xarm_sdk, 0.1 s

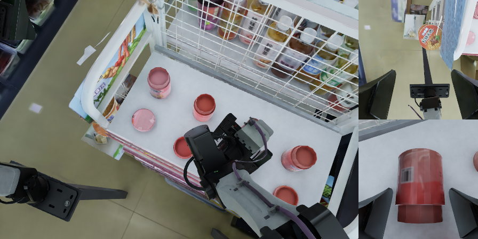R 320 -143 28, 81 -41 -43, -44 -90 2, 87. L 274 349 342, 49 -2 -87, -1 -100 1, 87. Camera 114 -30 732, 26 10 -96, 36 -93 0
right.set_servo_cartesian([320.1, -143.0, 27.8, 177.8, -64.5, -24.4])
right.set_gripper_position(850)
left.set_servo_cartesian([273.8, 348.9, 341.5, 179.2, -29.6, -0.2])
left.set_gripper_position(850)

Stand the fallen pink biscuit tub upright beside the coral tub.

right.set_servo_cartesian([322.3, -142.4, 28.9, 180.4, -64.9, -27.3])
